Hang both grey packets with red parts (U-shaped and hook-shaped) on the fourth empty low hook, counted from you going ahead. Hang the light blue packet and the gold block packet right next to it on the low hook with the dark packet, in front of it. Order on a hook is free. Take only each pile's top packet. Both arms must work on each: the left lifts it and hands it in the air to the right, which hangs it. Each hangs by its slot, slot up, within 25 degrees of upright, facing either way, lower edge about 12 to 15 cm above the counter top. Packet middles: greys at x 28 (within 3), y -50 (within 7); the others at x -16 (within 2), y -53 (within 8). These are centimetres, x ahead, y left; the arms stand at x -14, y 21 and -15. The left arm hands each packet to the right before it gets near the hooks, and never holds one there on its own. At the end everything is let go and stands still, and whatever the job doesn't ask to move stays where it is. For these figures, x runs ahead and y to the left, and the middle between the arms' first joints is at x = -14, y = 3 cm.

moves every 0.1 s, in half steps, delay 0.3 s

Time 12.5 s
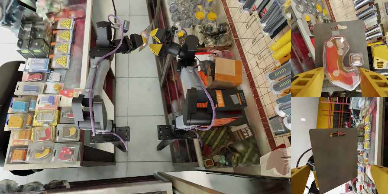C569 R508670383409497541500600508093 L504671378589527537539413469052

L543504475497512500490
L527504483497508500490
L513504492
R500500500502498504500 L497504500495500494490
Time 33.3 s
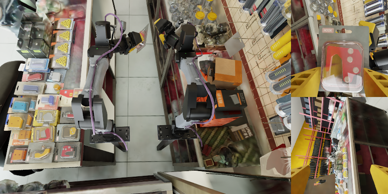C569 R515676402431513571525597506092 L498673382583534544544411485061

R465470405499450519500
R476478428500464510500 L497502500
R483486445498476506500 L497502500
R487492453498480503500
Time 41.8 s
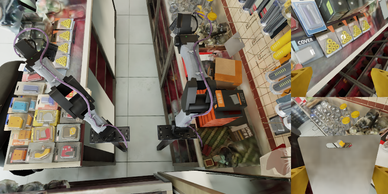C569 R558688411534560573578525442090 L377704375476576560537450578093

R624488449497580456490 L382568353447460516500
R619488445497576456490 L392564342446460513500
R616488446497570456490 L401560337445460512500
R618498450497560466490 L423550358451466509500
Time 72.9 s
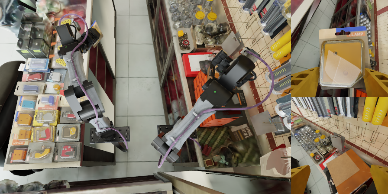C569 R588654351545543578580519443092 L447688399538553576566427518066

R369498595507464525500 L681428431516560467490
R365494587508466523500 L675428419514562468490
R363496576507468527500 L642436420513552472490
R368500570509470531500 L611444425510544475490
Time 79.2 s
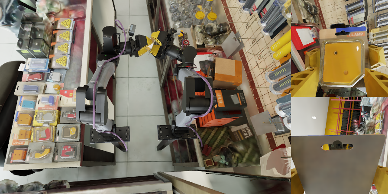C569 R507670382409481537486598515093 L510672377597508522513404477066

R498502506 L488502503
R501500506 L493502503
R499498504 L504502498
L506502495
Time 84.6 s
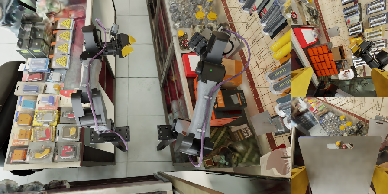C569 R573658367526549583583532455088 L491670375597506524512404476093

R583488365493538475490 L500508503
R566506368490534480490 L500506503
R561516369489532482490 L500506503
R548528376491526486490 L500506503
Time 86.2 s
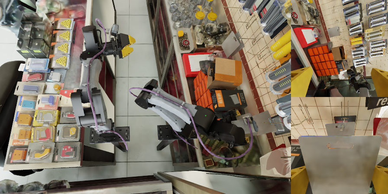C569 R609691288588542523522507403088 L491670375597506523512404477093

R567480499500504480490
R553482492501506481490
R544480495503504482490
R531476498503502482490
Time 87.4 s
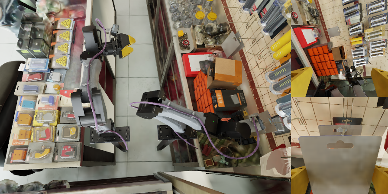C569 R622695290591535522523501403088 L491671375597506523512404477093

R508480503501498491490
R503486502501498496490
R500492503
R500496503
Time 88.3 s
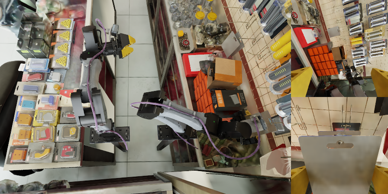C569 R623694290592532523523502403088 L491671375597506523512403477093

R500494500
R500496500
hold
hold
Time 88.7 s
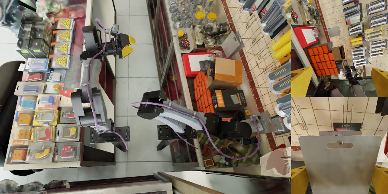C569 R624693290592531524524502403088 L491671375597506523512403477093

R498504499
R498504499
R503512500
R506516499
R508516499
R510514500
R510510503
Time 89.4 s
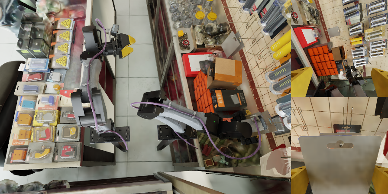C569 R624693290592531524524503403088 L491671375597506524512403477093

R510508503
R512506501499502494490
R512508497498504496490
R514512498
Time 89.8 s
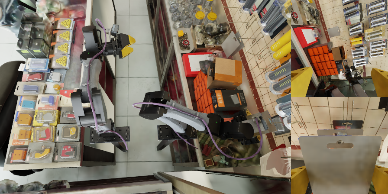C569 R625695291591533525525504403088 L491671375597506524512403477093

R515516496
R512514494500506497490
R507512490500506497490
R503510492500506497490
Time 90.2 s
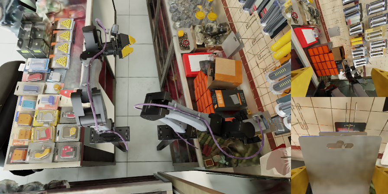C569 R627695292591533527527503404088 L491671375597506524512403477093

R503510492500506497490
R503510492500506497490
R503510492500506497490
R503510492500506497490
R501508496
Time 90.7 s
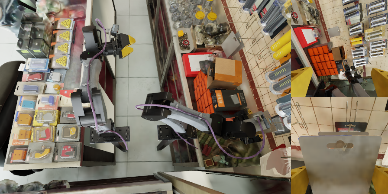C569 R627695292591532527527503404088 L491671375597506524512403477093

R500506497
R498504499
hold
hold
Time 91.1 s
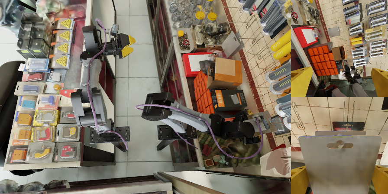C569 R628696291592531524525503403088 L491671375597506524512403477093

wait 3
R508498503501494496490
R514496505500490490490
R520500500501492488490
R520502500501494488490
R518496499501498486490
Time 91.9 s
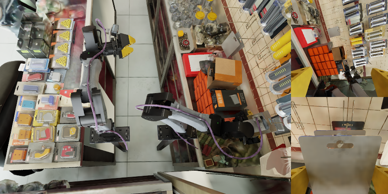C569 R629697291592530524525502403088 L491671375597506524512403477093

R516490499502500484490
R512494504503500485490
R510500507503502490490
R508500506503500492490
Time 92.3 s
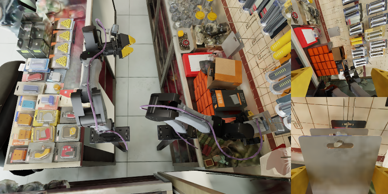C569 R631699291593527525526502403088 L491671375597506524512403477093

R505498504
R504498498
R504498498
R504500498500500500514
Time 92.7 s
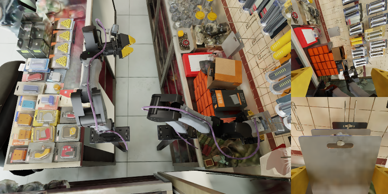C569 R632699292594523526526502404088 L491671375597506524512403477093

R504500498500500500506
R503500500500500500505
hold
hold
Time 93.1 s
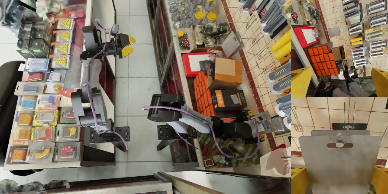C569 R632699292594522526526502403092 L491671375597506524512403477093

hold
R492500497500502500500
R484498495500504497500
R469494492499506492500
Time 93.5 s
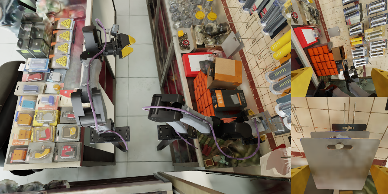C569 R632699292594521526526502403092 L491671375597506524512403477093

R457492491497508488500
R457492484497506493500
R462494480499504502500
R454500482501498513500
R443504490503490520500
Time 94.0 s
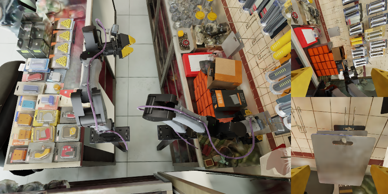C569 R627696291596515523524499403092 L491671375597506524512403477093

R437490499502486521500
R438476507499482522500
R439472515498480523500
R438474517500480524500
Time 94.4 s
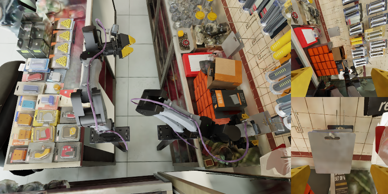C569 R621695285596518519519501402092 L491671375597506524512403477093

R445484522501482523500
R451490526503482520500
R463500530504482515500
R473502527503486510500
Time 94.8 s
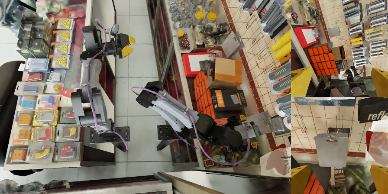C569 R614687283594526521522500402092 L491671375597506524512403477093

R481500523503488507500
R486498519502490504500
R488492516500492500500
R489490515500494500500
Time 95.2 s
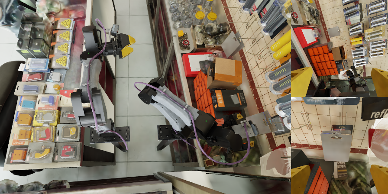C569 R610688285592530525526502403092 L491671375597506524512403477093

R492492511
R493494507
R496498505
hold
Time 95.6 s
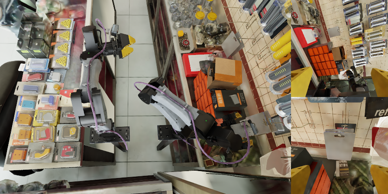C569 R609687286591531527528502404092 L491671375597506524512403477093

hold
hold
hold
hold
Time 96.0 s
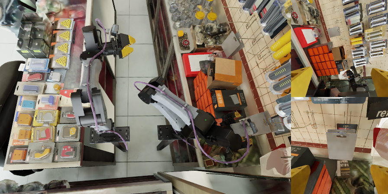C569 R609687287591531528529503404092 L491671375597506524512403477093

hold
hold
hold
hold
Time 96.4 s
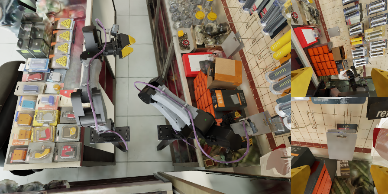C569 R609687287591531528529503404092 L491671375597506524512403477093

hold
hold
hold
hold
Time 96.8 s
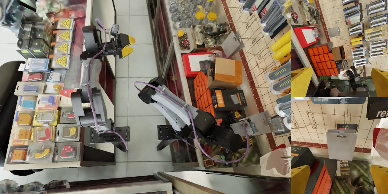C569 R609687287591531528529503404092 L491671375597506524512403477093

hold
hold
hold
hold
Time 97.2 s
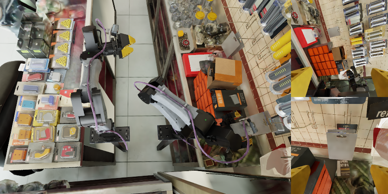C569 R609687287591531528529503404092 L491671375597506524512403477093

done
